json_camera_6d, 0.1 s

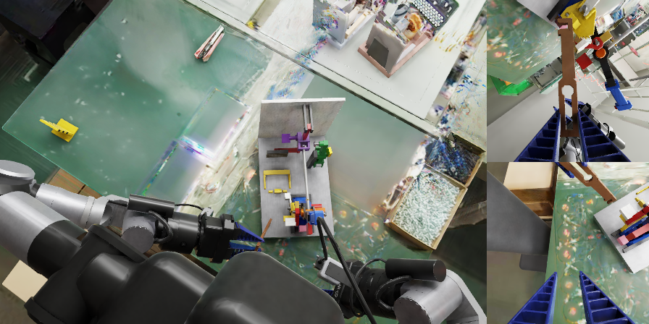R 175 278 892, -55 14 82, 42 -80 42, 32. L 36 194 916, 93 18 33, 29 -89 -34, 24. Camera 1130, 0 -28 -96
{"right": {"position": [0.175, 0.278, 0.892], "rotation": [-0.719, -0.578, -0.387, 0.420, -0.804, 0.420], "gripper": 0.032}, "left": {"position": [0.036, 0.194, 0.916], "rotation": [-0.230, -0.411, 0.882, 0.292, -0.894, -0.340], "gripper": 0.024}}

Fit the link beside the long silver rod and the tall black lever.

{"right": {"position": [0.175, 0.278, 0.892], "rotation": [-0.719, -0.576, -0.389, 0.418, -0.805, 0.421], "gripper": 0.033}, "left": {"position": [0.059, 0.213, 0.902], "rotation": [-0.242, -0.200, 0.949, 0.321, -0.940, -0.117], "gripper": 0.000}}
